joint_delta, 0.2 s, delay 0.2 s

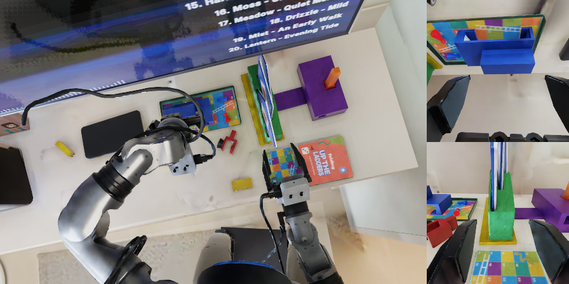R joints 5 -7 27 -21 1 1 -11, 282 -47 59, 96 27 -2, 27 -96 0, 53. L joints -86 70 -69 -4 35 -31 -67, 342 161 86, 48 10 -87, -19 98 1, 80. Camera 156 -6 850, 18 12 -98, 3 -99 -12

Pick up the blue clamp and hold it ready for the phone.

R500500500500500500500501 L528463481572563497568501
